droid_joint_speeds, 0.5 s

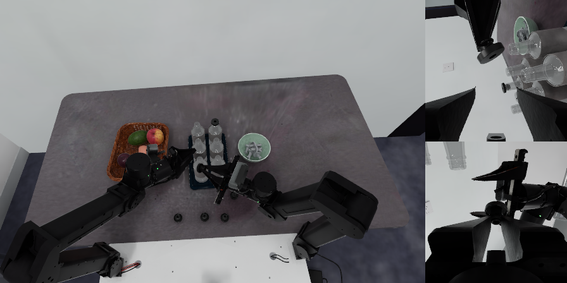R joints 45 87 16 78 -16 -1, 232 -11 210, 47 88 11, -88 47 1, 13. L joints -32 75 33 30 24 -77, 288 31 206, 50 -84 -21, 0 24 -97, 56. Camera -93 -15 920, 51 -3 -86, -9 -100 -1

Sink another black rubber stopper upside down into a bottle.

[-0.01, 0.01, 0.00, 0.01, -0.01, 0.00, 1.00, 0.07, -0.26, -0.45, 0.46, 0.25, -0.77, 0.36]
